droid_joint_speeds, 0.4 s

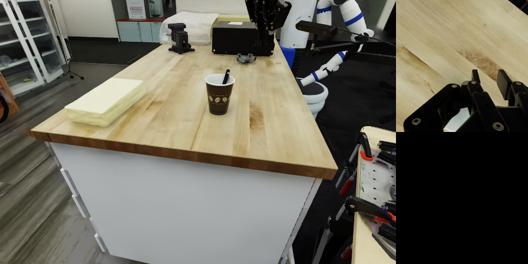R joints 13 -10 -1 -124 -16 108 -41, 473 35 225, -5 -28 -96, -85 51 -10, 30. Camera 290 626 333, 46 -68 -57, -83 -56 -1

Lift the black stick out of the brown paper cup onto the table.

[0.07, 0.31, 0.06, 0.33, -0.01, -0.07, -0.21, 0.66]
